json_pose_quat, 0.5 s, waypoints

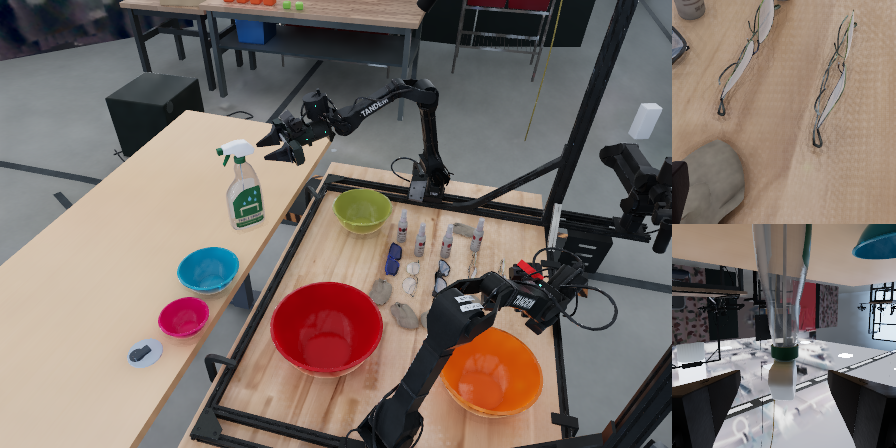R 476 -183 283, 76 62 -18, -63 78 1, 73. L -231 17 123, 21 -80 -56, -97 -25 -1, 79. Camera -33 887 981, 21 -74 -64, -96 -27 0
{"right": {"position": [0.476, -0.183, 0.283], "rotation": [0.602, -0.255, 0.725, 0.217], "gripper": 0.073}, "left": {"position": [-0.231, 0.017, 0.123], "rotation": [0.285, 0.696, -0.543, 0.374], "gripper": 0.079}}

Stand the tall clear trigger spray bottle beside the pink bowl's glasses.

{"right": {"position": [0.500, -0.164, 0.279], "rotation": [0.601, -0.261, 0.722, 0.222], "gripper": 0.074}, "left": {"gripper": 0.080}}
